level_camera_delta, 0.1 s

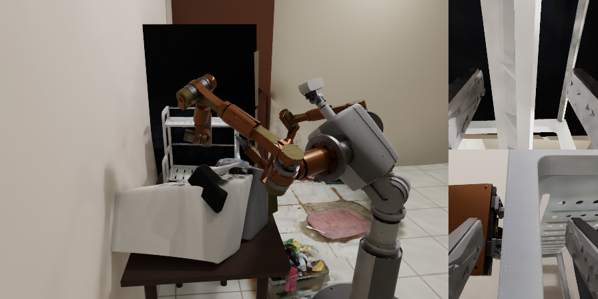R 71 537 1658, -69 -73 -1, -5 3 100, 42. L -83 468 1665, 2 4 100, 1 -100 4, 42. Base. Camera 779, 0 34 94, 100 0 0

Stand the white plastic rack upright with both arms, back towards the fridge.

R502500499499500500533 L504501497500501499533
